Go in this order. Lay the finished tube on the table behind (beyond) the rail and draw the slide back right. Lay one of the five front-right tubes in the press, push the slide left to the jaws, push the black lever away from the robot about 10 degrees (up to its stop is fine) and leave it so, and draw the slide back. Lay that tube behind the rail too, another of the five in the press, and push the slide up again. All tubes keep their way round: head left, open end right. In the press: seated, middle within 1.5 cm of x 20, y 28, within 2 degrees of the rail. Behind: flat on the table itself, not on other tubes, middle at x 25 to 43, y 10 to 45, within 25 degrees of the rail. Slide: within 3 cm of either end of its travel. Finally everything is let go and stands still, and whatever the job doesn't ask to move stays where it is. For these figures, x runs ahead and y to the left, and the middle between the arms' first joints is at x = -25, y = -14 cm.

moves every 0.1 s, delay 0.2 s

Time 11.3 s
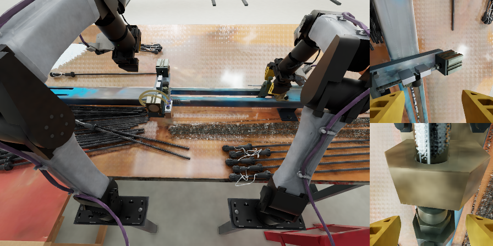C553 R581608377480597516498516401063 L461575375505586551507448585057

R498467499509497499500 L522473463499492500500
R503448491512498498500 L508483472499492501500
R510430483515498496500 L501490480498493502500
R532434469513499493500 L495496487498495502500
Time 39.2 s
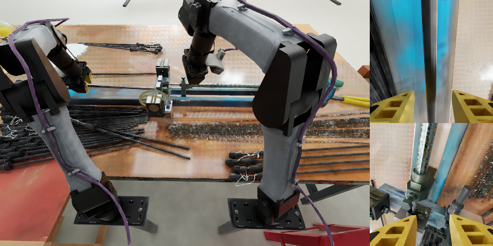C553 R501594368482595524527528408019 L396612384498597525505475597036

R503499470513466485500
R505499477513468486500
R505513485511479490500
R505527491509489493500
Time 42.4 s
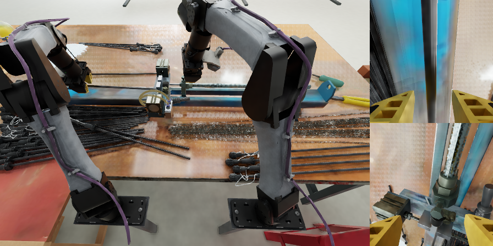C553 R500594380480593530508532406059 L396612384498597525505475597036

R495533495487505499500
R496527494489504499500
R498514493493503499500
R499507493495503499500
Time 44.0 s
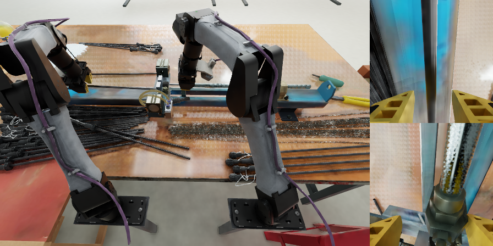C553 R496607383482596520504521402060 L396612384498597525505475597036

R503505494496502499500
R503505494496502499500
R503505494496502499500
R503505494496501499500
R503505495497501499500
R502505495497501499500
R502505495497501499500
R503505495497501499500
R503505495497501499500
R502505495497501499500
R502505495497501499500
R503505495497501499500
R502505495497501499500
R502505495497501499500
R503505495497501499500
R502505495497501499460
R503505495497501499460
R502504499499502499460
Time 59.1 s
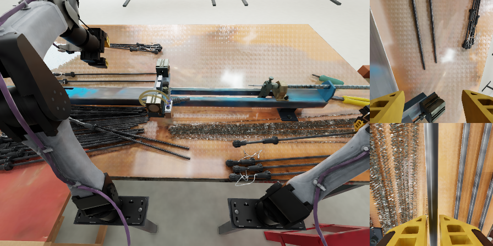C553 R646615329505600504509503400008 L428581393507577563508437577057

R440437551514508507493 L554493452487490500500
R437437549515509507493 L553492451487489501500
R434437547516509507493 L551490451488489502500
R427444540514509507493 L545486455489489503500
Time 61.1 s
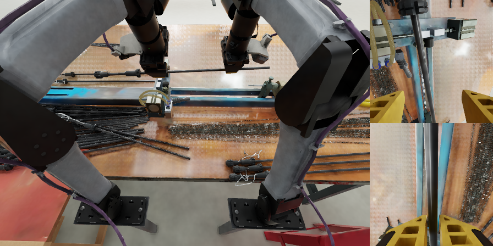C553 R531583368500597525506525403008 L481574363505586550504450586057

R472498505503507502493 L496534528500495503500
R484495504503506502493 L493527521499496504500
R490494504503505502493 L492522516498496504500
R494495503502503501493 L492519512497496505500
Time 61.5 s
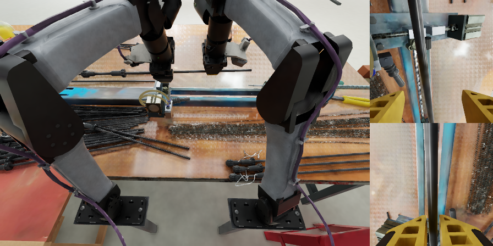C553 R520586370501596526502526404008 L483582370505585552503448585057

R494495502502502501493 L491519510496496505500
R493495502502502502493 L491520508496497505500
R493496501 L491520508496497505500
R493496501 L491520508496497505500
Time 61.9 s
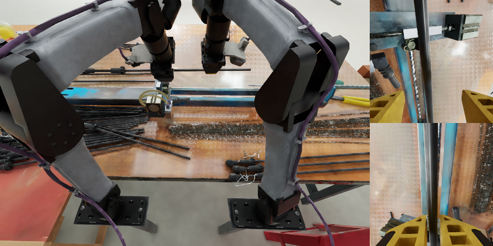C553 R519585371502596527500527404008 L484582371506584553502447585057

R493496501 L490519507495496506500
R493496501 L490519507495497506500
R493496501 L490519507495496506500
R493496501 L490519507495496506500
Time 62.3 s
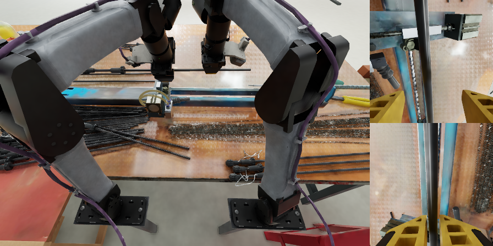C553 R519585371502596527500527404008 L484582372506584554502446584057

R493496501 L490519507495496506500
R493496501 L490519507495496506500
R494496501 L490519507495496506500
R495497501 L491516506496497505500
R497499501 L492508503498498503500
L495500500
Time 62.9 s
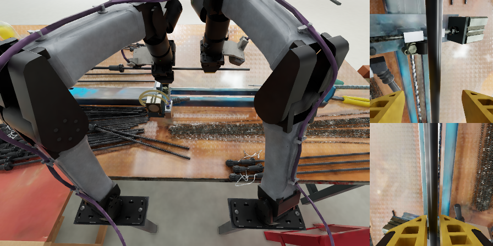C553 R518584371501596528499528404008 L483586373503586551502449586057

L496498499
L497498499
L497498499
L497499498
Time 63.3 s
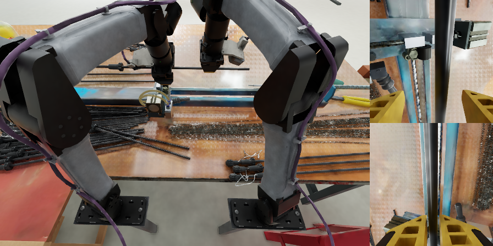C553 R518584371501596529498529404008 L482587374502586550502450586057

L497498498
L497498499
L497498499
L497498499
L497498499
L497498499
L497498499
L498499498
L498499498
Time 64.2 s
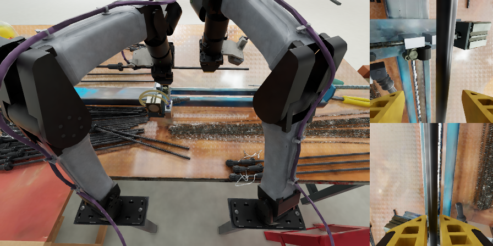C553 R517584372500596529498529404008 L482587374501586550502450586057

L499499498
L499499498
L499499498500500501460
L499499498500500501460
L500499498500500500462
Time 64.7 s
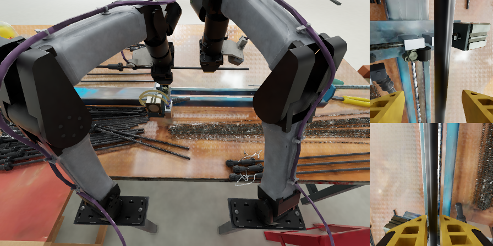C553 R517584371501596529498529404008 L482587374501586550502450586048

L500499498500500500482
L500499497499500500495
R500499503 L500499497
R500499503 L500499497
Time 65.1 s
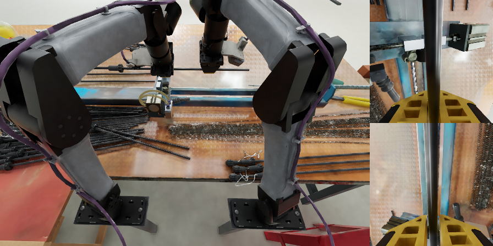C553 R518584371501596527498527404008 L481587374500586551502449586006

R500499502501500500540 L500499497
R500499502501500500540 L500499497
R500499502501500500540 L501499498
R500500502501500500518 L501498499
R500501502500500500511 L501497500
L502497501
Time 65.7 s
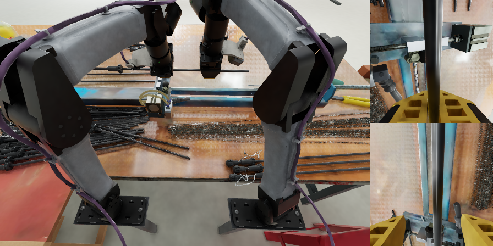C553 R517584371501596528498528404057 L481588373500587549502451587006

L502497501
R501502501 L502497501
R501502501 L502497501
R513497500 L488497503
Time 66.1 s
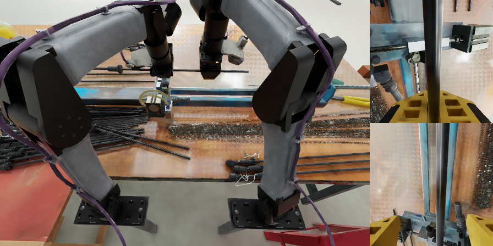C553 R517584371501596528498528404063 L481588373500587549502451587006

R526491500 L475497505
R546488500 L453496508
R565484499501498501500 L440496507
R575490497501495503500 L433493507501505498496
R575495495503492506500 L434490509503507497496
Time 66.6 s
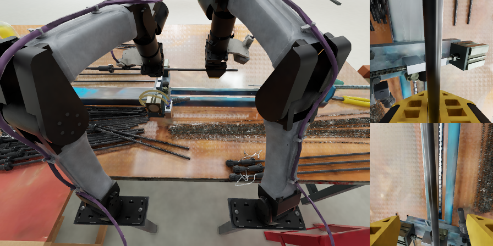C553 R525584373501596527495527404063 L469589375496588547499453588006

R570501499505489509500 L437491510504509497496
R565506505506487510500 L440491511504510497496
R561509509507486510500 L440491514504510497496
R559510510508485510500 L440492518505510497496
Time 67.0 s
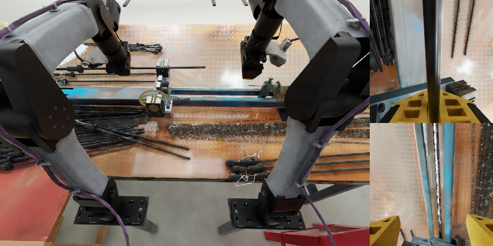C553 R552586372497597524492523403063 L442589377495589544496455589006

R549516509507485509500 L440498520503510498496
R541523510505486509500 L440506517500510498496
R525532510500488506500 L449507516500510497496
R514535509496490504500 L455506514500510497496
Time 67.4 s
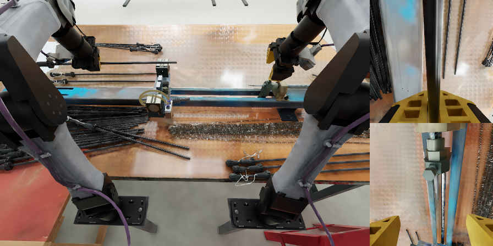C553 R575589374487595528494528404063 L416586381495588547496452588006

R504535508495492501500 L469508510499509497496
R500533507494494500500 L477510509497508497496
R500527506496495499500 L486513506495507496496
R500524505496496499500 L489515505495506496496
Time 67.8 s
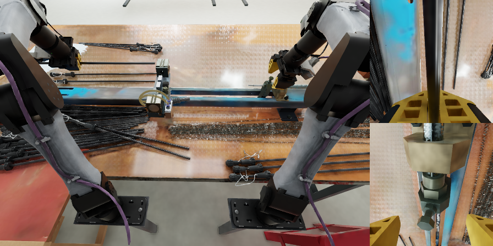C553 R580600376482596521498521402063 L398588385496589546499454589006

R500516504498496499500 L497513502496505496496
R500509502499497498500 L502509501498504496496
R501504502501497498500 L506505503500504496496
R501502501501497498500 L506502505501503497496
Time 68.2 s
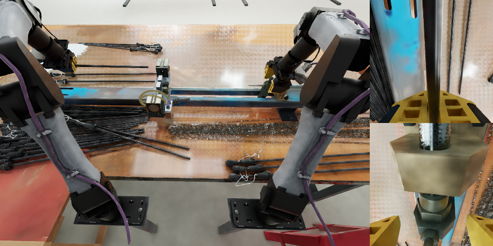C553 R580607377480597516499516401063 L393591385498591541501459591006

R501502501501497498500 L505502506502503497496
R501502500501497498500 L505503506502502497496
R501502500501497498500 L505503506502502497496
R501502500501497498500 L505503507502502497496
